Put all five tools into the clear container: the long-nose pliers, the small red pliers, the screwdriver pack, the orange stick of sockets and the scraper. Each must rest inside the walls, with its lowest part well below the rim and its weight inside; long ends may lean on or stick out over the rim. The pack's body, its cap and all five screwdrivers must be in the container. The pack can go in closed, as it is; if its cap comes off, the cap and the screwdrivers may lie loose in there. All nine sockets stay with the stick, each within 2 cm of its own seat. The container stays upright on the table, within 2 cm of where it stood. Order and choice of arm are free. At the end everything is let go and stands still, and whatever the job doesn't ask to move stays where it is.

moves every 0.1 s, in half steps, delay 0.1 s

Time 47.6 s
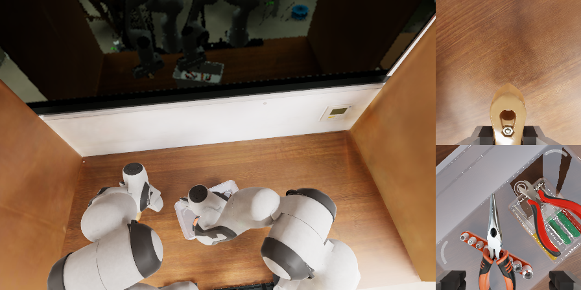C561 R480777317500600501595500468066e547643273 L410768324487597480592504461020e443635256

R560460502 L562486510504464502490
R562466504 L556488509504462502490
R566468504 L552490505504462502490
R568474506 L548488505504462504490
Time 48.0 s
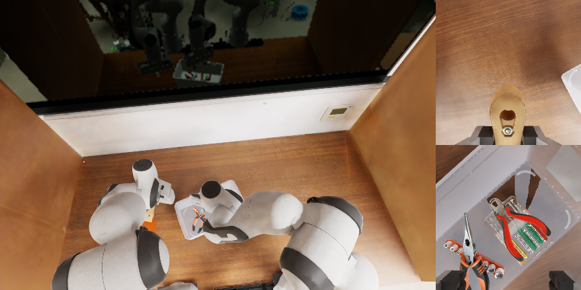C561 R493770318500600501595500467066e555637266 L423765326491598480599506487020e446633253

R568476506 L548488505504462502490
R568482506 L546490505504462502490
R570484506 L544490505504462502490
R572488506 L542492505504462502490
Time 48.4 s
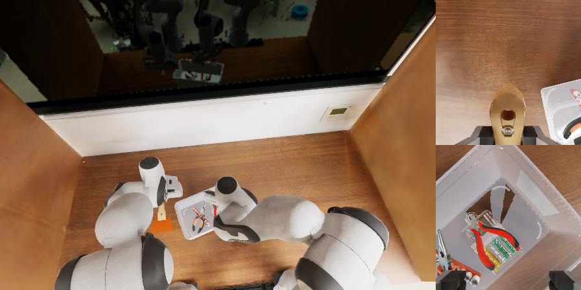C561 R507765320500600500595500468066e562633259 L432763327495598481598508516020e449633251

R572488508 L542492503502462502490
R568490506 L540492502504464502490
R562492506 L542494503504464504490
R544494503 L542494503504462504490
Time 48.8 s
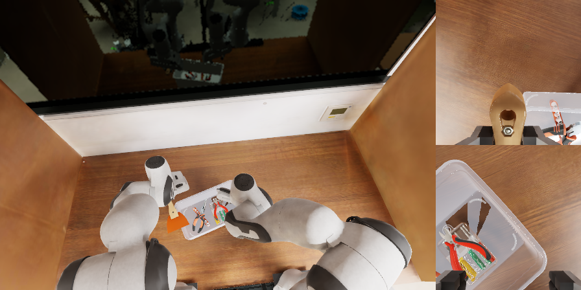C561 R521763322500600500595500468066e568631254 L441761328499598482590509543020e451632249

R532494502 L540496504504462502490
R526494502 L538498504506462502490
R530494502 L538498502504462502490
R532496502 L540500500504462502490
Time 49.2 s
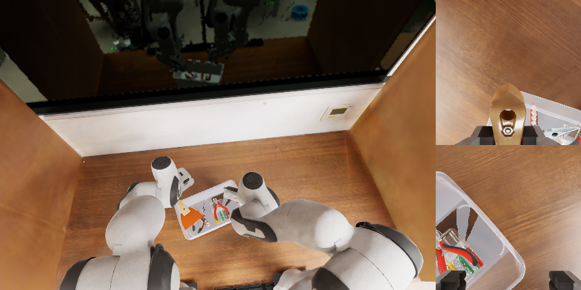C561 R527763323500600501595500468066e570631252 L448760329502599485576509564020e452632248

R530494502 L540500502504464502490
R530494502 L540504500506462504490
R530494502 L540506500506462504490
R526496502 L542508503506462502490
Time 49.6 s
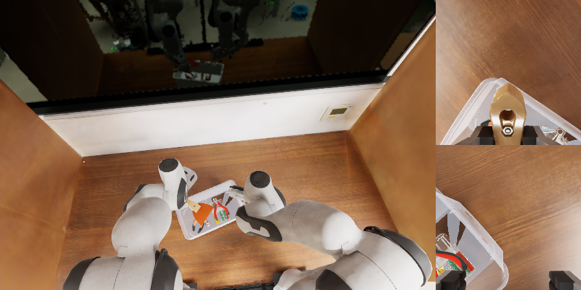C561 R533762324500600501595500468066e572630250 L457760329504599489551508585020e454631246

R524496501 L540510500504462502490
R514496499 L540516500504462502490
R506498498 L540520500504462502490
L540524500504462502490
